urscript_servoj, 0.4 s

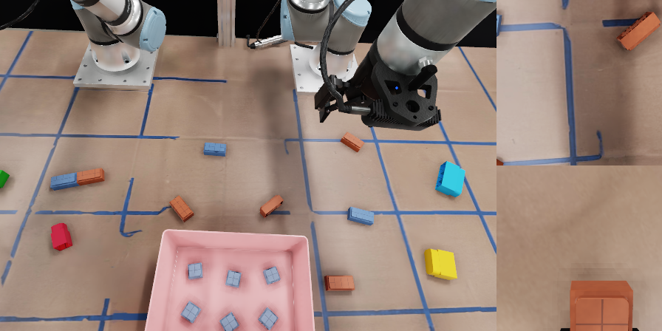R joints 64 -56 92 -127 -90 95, 648 -542 37, 0 0 -100, -86 51 0, 32. L joints -90 -95 -88 -95 87 3, 487 230 315, -15 -6 -99, -4 -100 6, 88. Camera 812 19 714, -49 6 -87, 2 100 6
servoj([1.1172, -0.9728, 1.6039, -2.2121, -1.5701, 1.6549]) # right
rq_move(162) # right
servoj([-1.5647, -1.6526, -1.5393, -1.6654, 1.5170, 0.0567]) # left
rq_move(0) # left

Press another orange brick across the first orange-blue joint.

servoj([1.1226, -0.9905, 1.6285, -2.2226, -1.5701, 1.6348]) # right
rq_move(254) # right
